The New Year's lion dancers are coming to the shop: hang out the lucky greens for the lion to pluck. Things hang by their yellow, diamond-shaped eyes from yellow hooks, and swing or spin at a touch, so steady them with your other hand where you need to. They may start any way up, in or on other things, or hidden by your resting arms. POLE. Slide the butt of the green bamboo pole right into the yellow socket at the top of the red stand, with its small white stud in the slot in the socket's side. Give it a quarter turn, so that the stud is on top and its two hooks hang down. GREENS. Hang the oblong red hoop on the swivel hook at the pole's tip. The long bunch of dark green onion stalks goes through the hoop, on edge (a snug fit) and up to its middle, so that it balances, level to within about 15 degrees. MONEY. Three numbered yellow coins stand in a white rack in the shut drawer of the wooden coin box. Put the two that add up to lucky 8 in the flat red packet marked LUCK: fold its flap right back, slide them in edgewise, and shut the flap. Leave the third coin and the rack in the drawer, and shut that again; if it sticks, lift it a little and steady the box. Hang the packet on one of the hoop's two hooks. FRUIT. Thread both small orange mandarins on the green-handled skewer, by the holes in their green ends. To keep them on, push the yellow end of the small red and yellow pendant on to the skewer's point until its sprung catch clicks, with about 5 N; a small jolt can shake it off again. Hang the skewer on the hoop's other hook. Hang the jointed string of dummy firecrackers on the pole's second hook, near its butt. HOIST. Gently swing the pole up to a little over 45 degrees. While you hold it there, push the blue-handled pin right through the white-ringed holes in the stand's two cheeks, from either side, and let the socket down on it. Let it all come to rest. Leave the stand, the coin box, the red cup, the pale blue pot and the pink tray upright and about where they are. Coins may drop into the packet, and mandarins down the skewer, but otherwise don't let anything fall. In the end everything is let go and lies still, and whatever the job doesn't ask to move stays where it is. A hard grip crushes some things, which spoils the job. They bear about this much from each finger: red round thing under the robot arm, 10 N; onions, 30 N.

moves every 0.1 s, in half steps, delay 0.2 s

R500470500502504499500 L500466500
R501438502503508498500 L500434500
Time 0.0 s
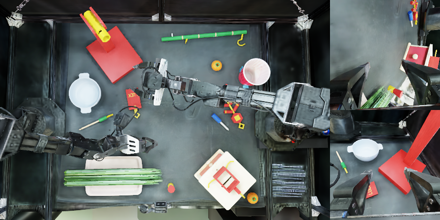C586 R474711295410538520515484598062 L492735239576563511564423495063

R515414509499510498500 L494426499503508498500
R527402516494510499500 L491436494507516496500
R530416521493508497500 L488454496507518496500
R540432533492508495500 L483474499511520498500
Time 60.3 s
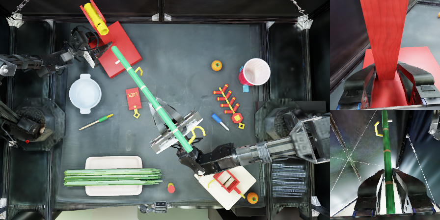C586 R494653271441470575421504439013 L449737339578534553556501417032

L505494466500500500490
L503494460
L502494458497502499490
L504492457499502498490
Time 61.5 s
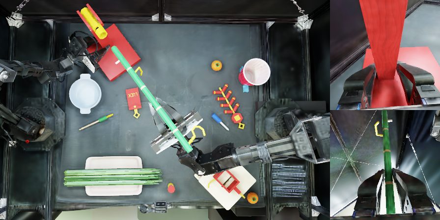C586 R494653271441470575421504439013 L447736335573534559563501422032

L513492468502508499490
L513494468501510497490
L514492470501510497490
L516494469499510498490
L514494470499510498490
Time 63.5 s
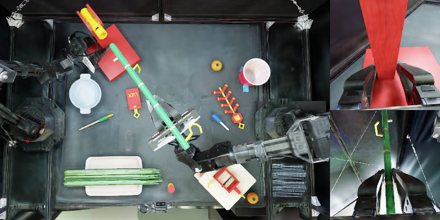C586 R492654273442470575420503440013 L447736335573534559563501422032

R484502512 L504500491
R487504509 L504500491
R488504510 L504500491
R486504511 L504498491
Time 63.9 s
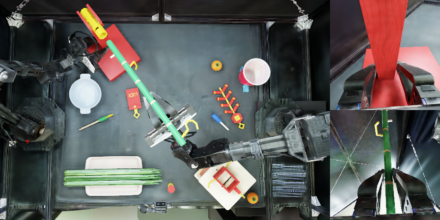C586 R490655275442468575420503440013 L447736335573534559563501422032

R488502510 L505498490
R492502505 L504498491
R495500503 L504498491
R494498502 L504498491
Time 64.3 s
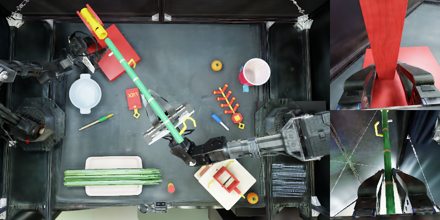C586 R489655276442468575420503440013 L447736335573534559562501422032

R494498502 L504498491
R494500502 L504498491
R497502502 L504498491
L504498491
L504500491
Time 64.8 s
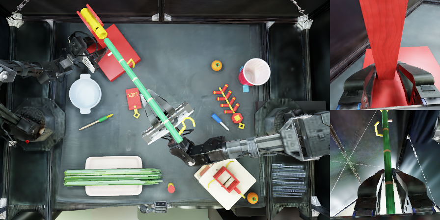C586 R489655276442468575420503440013 L447736335573534559562501422032

L504500491
L504498491
L504498491
L504500491
R499500503 L504500491
R496502505 L504498491
R496502509 L504498491
R495504510 L504500491
R494504509 L504500491
R493504507 L504498491
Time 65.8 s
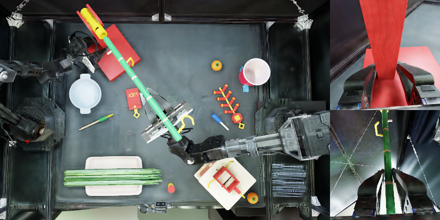C586 R488656278442468575420503440013 L447736335573534559562501422032

R493504507 L504498491
R494504509 L504500491
R494504509 L504500491
R493502507 L504498491
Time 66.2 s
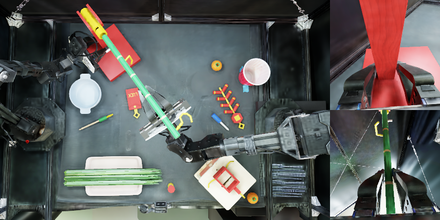C586 R487656279442468575420503440013 L447736335573534559562501422032

R494500506 L504498491
R498500504 L504500491
L504500491
L504498491
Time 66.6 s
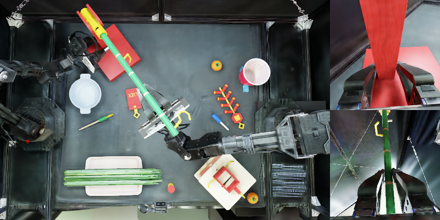C586 R486657280442468575420503440013 L447736335573534559562501422032

L504498491
L504500491
L504500491
L504498491
L504498491
L504500491
L504500491
L504498491
L504498491
R498502504 L504500491
R495504508 L504500491
R492506510 L504498491
R492506510 L504498491
R493504512 L504500491
R494504513 L504500491
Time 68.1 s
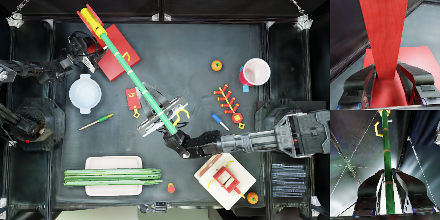C586 R485657282442468575420503440013 L447736335573534559562501422032

R493504512 L504498491
R493504514 L504498491
R495502510 L504500491
R495502510 L504500491
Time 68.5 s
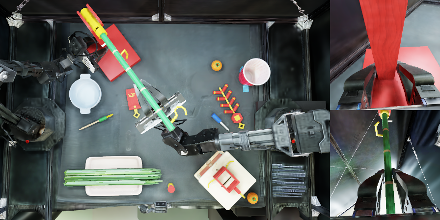C586 R484658284442468575420503440013 L447736335573534559562501422032

R493504512 L504498491
R495502510 L504498491
R496502505 L504500491
L504500491
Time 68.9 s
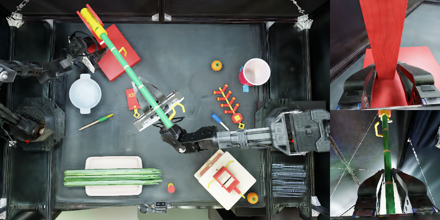C586 R482659285442468575420503440013 L447736335573534559562501422032

L504498491
L504498491
L504500491
L504500491
L504498491
L504498491
L504500491
L504500491
L504498491
L504498491
L504500491
R499500506 L504500491
R495502510 L504498491
R491504515 L504498491
R489504516 L504500491
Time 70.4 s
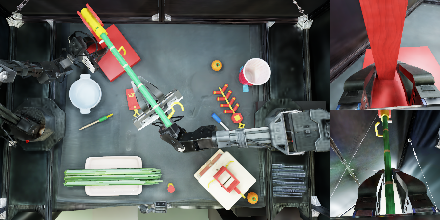C586 R482659286442468575420503440013 L447736335573534559562501422032

R493504512 L504500491
R493502512 L504498491
R493504514 L504498491
R493502512 L504500491
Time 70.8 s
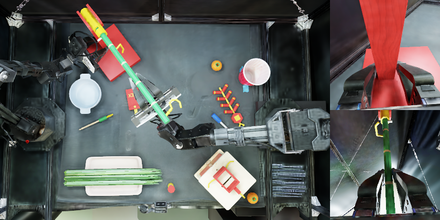C586 R481659288442468575420503440013 L447736335573534559562501422032

R497502507 L504500491
R498500504 L504498491
R499500506 L504498491
L504500491
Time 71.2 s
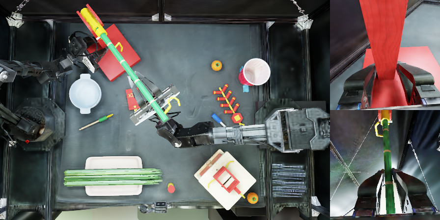C586 R480660289442468575420503440013 L447736335573534559562501422032

L504500491
L504498491
L504498491
L504500491
L504500491
L504498491
L504498491
L504500491
L504500491
R498500504 L504498491
R495502508 L504498491
R493502512 L504500491
R493504514 L504500491
R491504513 L504498491
R491504515 L504498491
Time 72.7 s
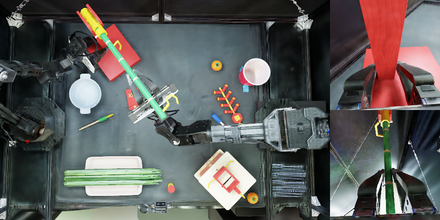C586 R479660291442468575420503440013 L447736335573534559562501422032

R494502509 L504500491
R498502504 L504500491
L504498491
L504498491
